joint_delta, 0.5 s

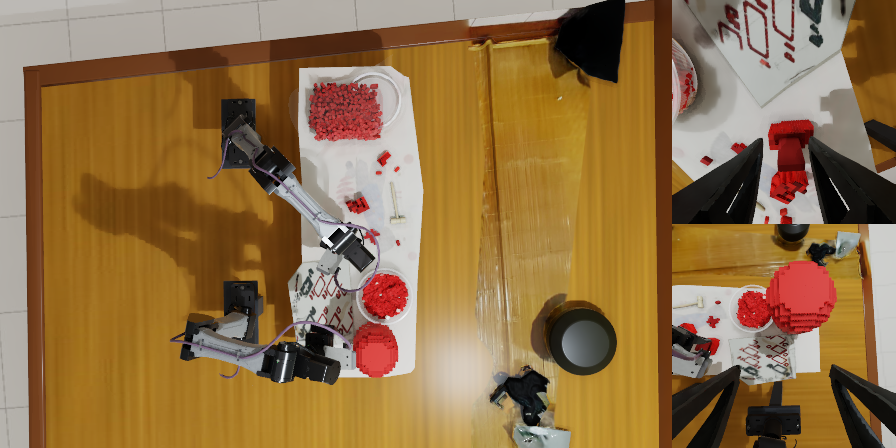R joints -13 75 90 -77 -5 -10, 281 -322 293, 46 -1 -89, -2 -100 0, 90. L joints -46 128 110 -68 8 70, 293 -63 79, -7 -13 -99, -89 45 0, 46. Camera 351 1 1996, -4 0 -100, 100 -1 -4

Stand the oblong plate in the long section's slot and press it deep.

L486514536450423463499
